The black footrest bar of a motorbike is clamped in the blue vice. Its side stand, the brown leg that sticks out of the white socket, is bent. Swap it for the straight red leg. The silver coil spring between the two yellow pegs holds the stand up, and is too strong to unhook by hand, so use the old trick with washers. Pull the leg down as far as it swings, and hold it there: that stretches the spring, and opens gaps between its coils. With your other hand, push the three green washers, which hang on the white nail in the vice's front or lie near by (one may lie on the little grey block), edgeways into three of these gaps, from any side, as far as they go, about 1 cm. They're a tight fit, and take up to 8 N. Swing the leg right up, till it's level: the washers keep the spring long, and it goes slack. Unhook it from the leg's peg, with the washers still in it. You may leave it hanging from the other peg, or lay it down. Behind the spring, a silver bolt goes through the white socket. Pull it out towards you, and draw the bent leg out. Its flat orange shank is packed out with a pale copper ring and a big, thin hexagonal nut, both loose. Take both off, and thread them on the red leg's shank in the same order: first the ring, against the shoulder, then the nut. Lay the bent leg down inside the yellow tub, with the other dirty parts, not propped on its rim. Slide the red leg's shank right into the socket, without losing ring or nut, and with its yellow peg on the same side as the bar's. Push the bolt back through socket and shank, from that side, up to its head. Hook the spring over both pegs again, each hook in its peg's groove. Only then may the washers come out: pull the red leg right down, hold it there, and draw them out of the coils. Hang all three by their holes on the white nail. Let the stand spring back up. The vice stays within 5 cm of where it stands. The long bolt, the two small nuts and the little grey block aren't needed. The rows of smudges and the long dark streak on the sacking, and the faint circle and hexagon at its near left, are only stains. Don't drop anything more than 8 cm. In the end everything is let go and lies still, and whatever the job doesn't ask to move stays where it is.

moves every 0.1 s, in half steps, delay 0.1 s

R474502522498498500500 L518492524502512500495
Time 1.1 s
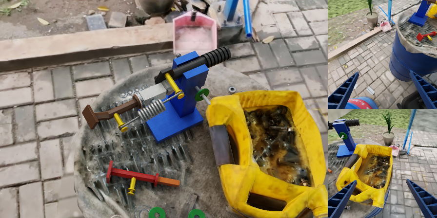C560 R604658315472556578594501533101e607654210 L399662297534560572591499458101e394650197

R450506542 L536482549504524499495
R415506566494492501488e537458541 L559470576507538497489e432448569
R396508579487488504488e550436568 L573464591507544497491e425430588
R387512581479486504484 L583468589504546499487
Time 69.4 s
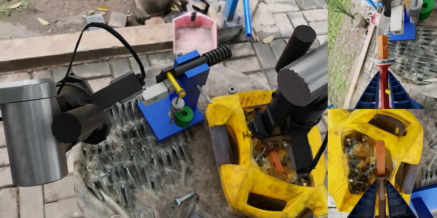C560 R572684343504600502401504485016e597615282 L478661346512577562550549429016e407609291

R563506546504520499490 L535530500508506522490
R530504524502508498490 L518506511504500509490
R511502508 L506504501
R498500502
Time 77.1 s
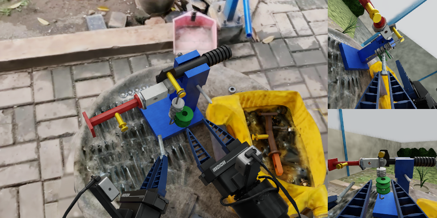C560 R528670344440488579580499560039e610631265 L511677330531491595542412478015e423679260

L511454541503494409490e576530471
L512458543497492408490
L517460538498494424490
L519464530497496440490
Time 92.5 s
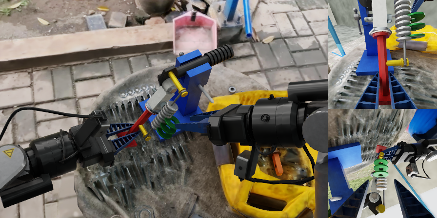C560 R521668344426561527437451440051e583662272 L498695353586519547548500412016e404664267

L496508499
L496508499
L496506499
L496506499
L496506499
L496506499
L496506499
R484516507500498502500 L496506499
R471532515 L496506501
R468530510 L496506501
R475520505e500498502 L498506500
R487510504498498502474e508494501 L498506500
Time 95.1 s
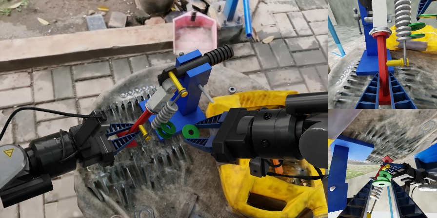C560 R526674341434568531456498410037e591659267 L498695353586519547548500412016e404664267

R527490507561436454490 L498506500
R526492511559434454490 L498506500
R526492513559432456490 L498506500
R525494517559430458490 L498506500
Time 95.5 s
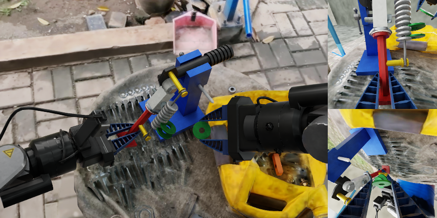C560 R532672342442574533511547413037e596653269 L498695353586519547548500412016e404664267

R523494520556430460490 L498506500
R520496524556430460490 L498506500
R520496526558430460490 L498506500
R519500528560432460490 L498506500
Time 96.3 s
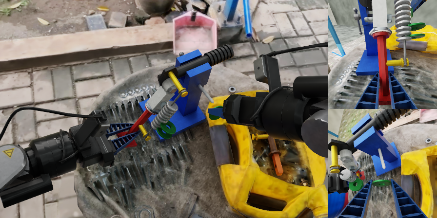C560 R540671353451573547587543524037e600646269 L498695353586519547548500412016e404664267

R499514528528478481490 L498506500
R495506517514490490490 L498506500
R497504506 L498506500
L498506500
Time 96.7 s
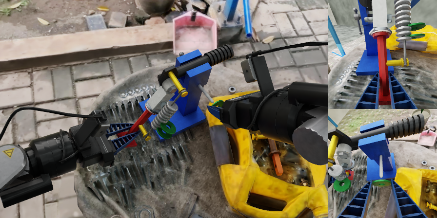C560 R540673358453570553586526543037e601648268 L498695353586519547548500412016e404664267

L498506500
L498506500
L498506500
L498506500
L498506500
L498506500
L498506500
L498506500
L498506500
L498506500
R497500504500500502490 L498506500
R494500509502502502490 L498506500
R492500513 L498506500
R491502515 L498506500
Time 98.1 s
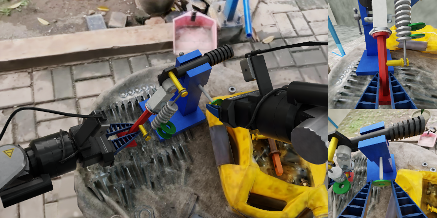C560 R539673359452569554586526543037e600648268 L498695353586519547548500412016e404664267

R491500517 L498506500
R491500517 L498506500
R494498511 L498506500
R497498504 L498506500
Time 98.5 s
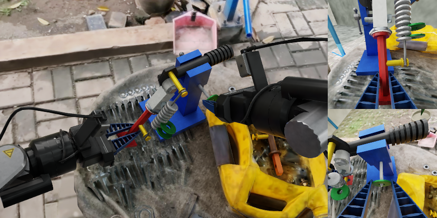C560 R537674362452569554586526543037e598648270 L498695353586519547548500412016e404664267

L498506500
L498506500
L498506500
L498506500
L498506500
L498506500
L498506500
L498506500
L498506500
L498506500
L498506500
R494502513 L498506500
R487504526 L498506500
R482506531 L498506500
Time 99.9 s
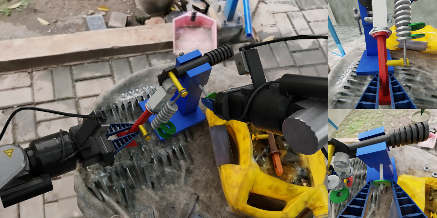C560 R537674363452569554587526543037e597648272 L498695353586519547548500412016e404664267

R482506531 L498506500
R490504519500498500514 L498506500
R497500506500498500513 L498506500
R500500500500500502509 L498506500
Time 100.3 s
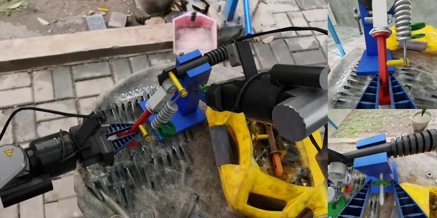C560 R534674368452569554586526543044e593648275 L498695353586519547548500412016e404664267

L498506500
L498506500
L498506500
R513482484 L498506500
R528462469498502502500 L498506500
R530466471479524514500 L498506500
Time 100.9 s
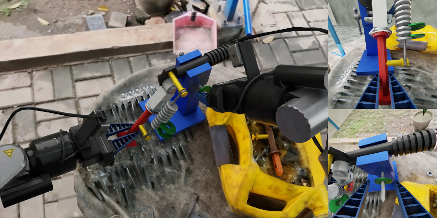C560 R535672366451569554586527543049e594647275 L498695353586519547548500412016e404664267

R521480475460542529500 L498506500
R508486477448552539500 L498506500
R504486476443562544500 L498506500
R494490477441564546500 L498506500
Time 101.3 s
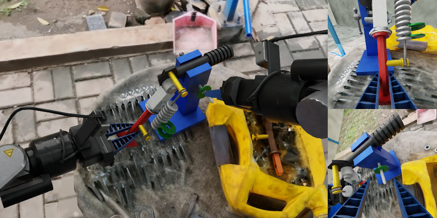C560 R539668360451573547584555501049e596645275 L498695353586519547548500412016e404664267

R488494475441564546500 L498506500
R480498476441564546500 L498506500
R474500475441564546500 L498506500
R468506474441564546500 L498506500
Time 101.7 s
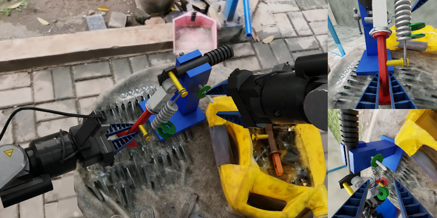C560 R536667355447575539547565440049e594646276 L498695353586519547548500412016e404664267

R464510473439564544500 L498506500
R460512472439562544500 L498506500
R458510474439560546500 L498506500
R462512475435560545500 L498506500
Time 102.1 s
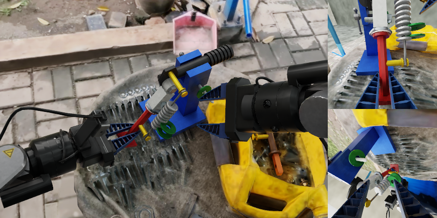C560 R529669350439572533490534407049e591652275 L498695353586519547548500412016e404664267

R466512477433558545500e493526484 L498506500
R471510478433556545500e495524481 L498506500
R479512480431556542500 L498506500
R484510485443546534500 L498506500
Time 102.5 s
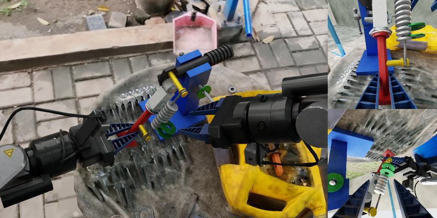C560 R522671345430566527447477418049e588657272 L498695353586519547548500412016e404664267

R490506490456536529500 L498506500
R495502495477518516500 L498506500
R499502496493504505500 L498506500
L498506500
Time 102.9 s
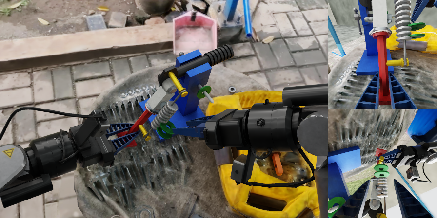C560 R520672343425561526438449440049e586662270 L498695353586519547548500412016e404664267

L498506500
L498506500
L498506500
L498506500
L498506500
L498506500
L498506500
L498506500
L498506500
L498506500
R482514507 L498506500
R465528514 L498506500
R463530512 L498506500
R474520509 L498506500
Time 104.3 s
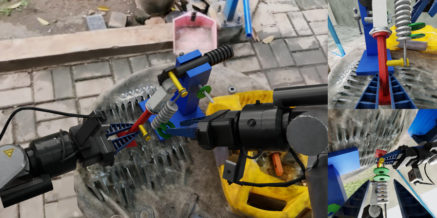C560 R516675345425561526438449440049e584663270 L498695353586519547548500412016e404664267

R487510506502500498477 L498506500
R495502503502500498477 L498506500
R500500502502500500486 L498506500
R500500502502500500489 L498506500
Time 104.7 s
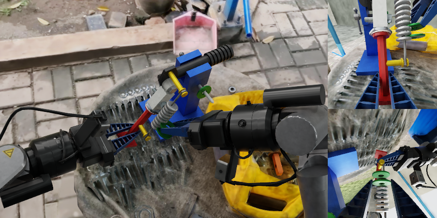C560 R514677345425561526438449440037e583664270 L498695353586519547548500412016e404664267

R500500502502500500489 L498506500
R500500502500500500489 L498506500
R507500493 L498506500
R513502486 L498506500
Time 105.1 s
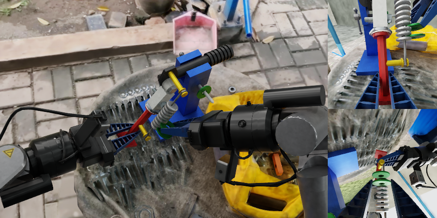C560 R514677345425560526438449440037e583664270 L498695354586519547548500412016e404664267

R527506474505496497490 L498506500
R536506468510494492490 L498506500
R542502479533474476490 L498506500
R543496490554456461490 L498506500
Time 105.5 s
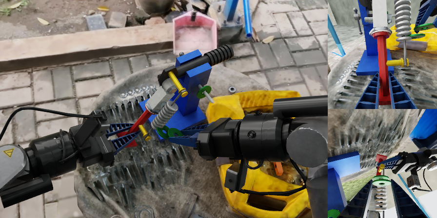C560 R519678340426562526440457433037e587664266 L498695353586519547548500412016e404664267

R543490500563446457490 L498506500
R540488505565438455490 L498506500
R539488511563436457490 L498506500
R538488515563434457490 L498506500
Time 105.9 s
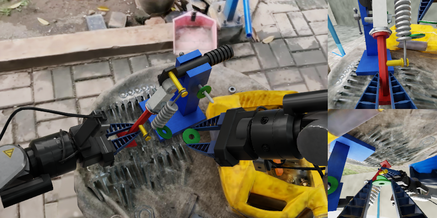C560 R527676340435571528470510405037e593658267 L498695353586519547548500412016e404664267

R537490519563434459490 L498506500
R534490523563434459490 L498506500
R532490524563434459490 L498506500
R530490526561432458490 L498506500
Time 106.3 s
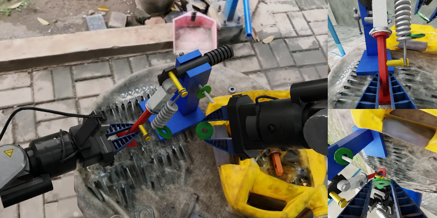C560 R534674344443575532527554420037e596652270 L498695353586519547548500412016e404664267

R527492527561434458490 L498506500
R525494529562434461490 L498506500
R521496528563434459490 L498506500
R519498528563436457490 L498506500
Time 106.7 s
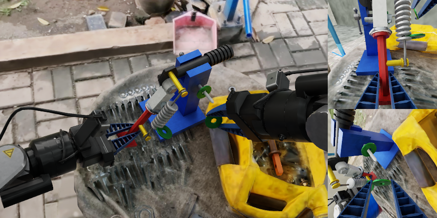C560 R538672349447576539573564475037e599648270 L498695353586519547548500412016e404664267

R513500527563440455490 L498506500
R512504525563444455490 L498506500
R502508525545460468490 L498506500
R495510528526476478490 L498506500
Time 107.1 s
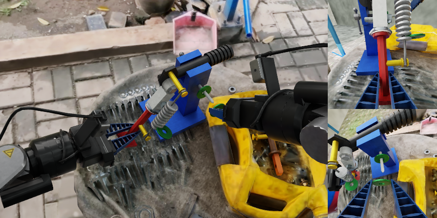C560 R540672355451571551587535534037e601647267 L498695354586519547548500412016e404664267

R494504519512488490490 L498506500
R497500508 L498506500
L498506500
L498506500
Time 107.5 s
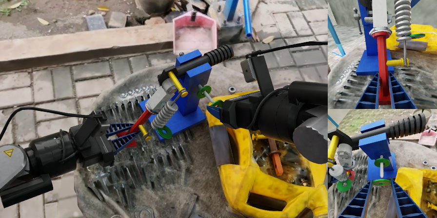C560 R540673357452570553586527543037e601648268 L498695354586519547548500412016e404664267

L498506500
L498506500
L498506500
L498506500
L498506500
L498506500
L498506500
L498506500
L498506500
R499500504502502500490 L498506500
R497500508504504501490 L498506500
R494502509 L498506500
R492504511 L498506500
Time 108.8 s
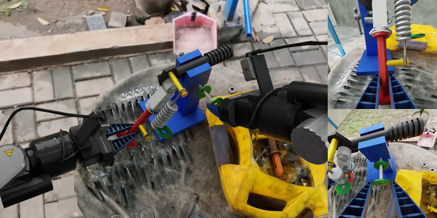C560 R539673359452569555587526543037e600648268 L498695354586519547548500412016e404664267

R491502515 L498506500
R491502517 L498506500
R494500509 L498506500
L498506500
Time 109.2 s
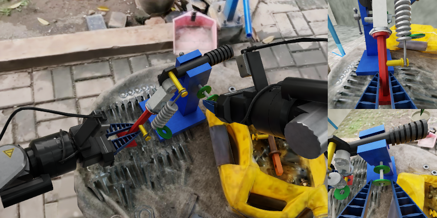C560 R538673361452569555587526543037e598648270 L498695354586519547548500412016e404664267

L498506500
L498506500
L498506500
L498506500
L498506500
L498506500
L498506500
L498506500
L498506500
L498506500
L498506500
R493504517 L498506500
R484506534 L498506500
R485506524500498500514 L498506500
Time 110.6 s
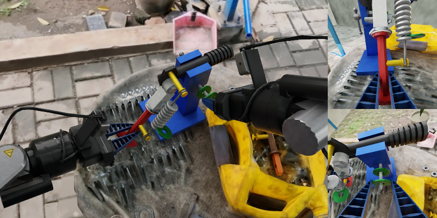C560 R537674364453569555587526542037e597648271 L498695354586519547548500412016e404664267

R492500509500498500513 L498506500
R498500502500500500509 L498506500
L498506500
L498506500
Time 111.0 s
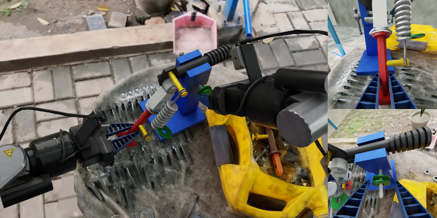C560 R536674366453569555587525543049e596648273 L498695354586519547548500412016e404664267

L498506500
R511484484 L498506500
R524464470498500502500 L498506500
R527466474479520516500 L498506500
R517480483460538531500 L498506500
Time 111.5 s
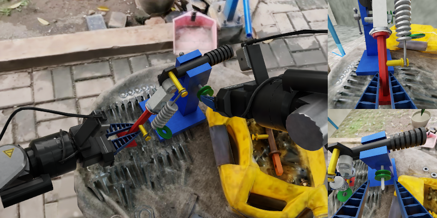C560 R538670362452570553587530539049e597646273 L498695354586519547548500412016e404664267

R504488487448552539500 L498506500
R496490487441560546500 L498506500
R487494483440562548500 L498506500
R485498481439564546500 L498506500
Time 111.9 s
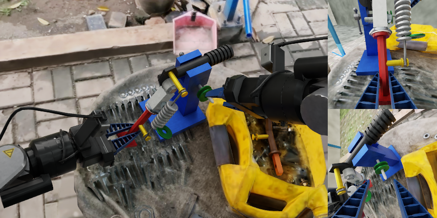C560 R539668358450574544578561487049e596645275 L498695354586519547548500412016e404664267

R478504476439564544500 L498506500
R476506475439564544500 L498506500
R471514472439564546500 L498506500
R467516471437564545500 L498506500
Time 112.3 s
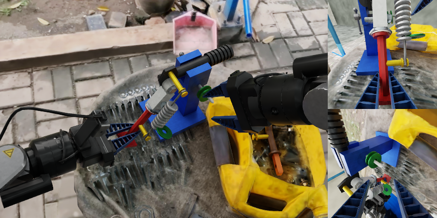C560 R534669353444575536535560428049e593647276 L498695354586519547548500412016e404664267

R463520469437562543500 L498506500
R461518470437562541500 L498506500
R461520470435562543500 L498506500
R461520470435562543500 L498506500
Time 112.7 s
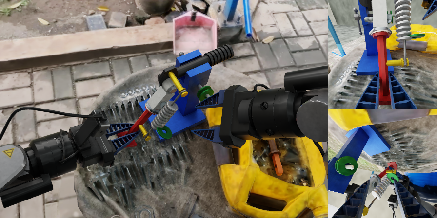C560 R527673348436571530479521405049e590654273 L498695354586519547548500412016e404664267

R466516475433560545500 L498506500
R469512480433558545500 L498506500
R478506488443548536500 L498506500
R483504493454536528500e495516485 L498506500
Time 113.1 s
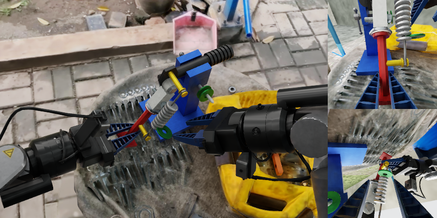C560 R520675343428564527442465426049e586662269 L498695354586519547548500412016e404664267

R492500499477518516500e501506492 L498506500
R500504498495504505500 L498506500
L498506500
L498506500
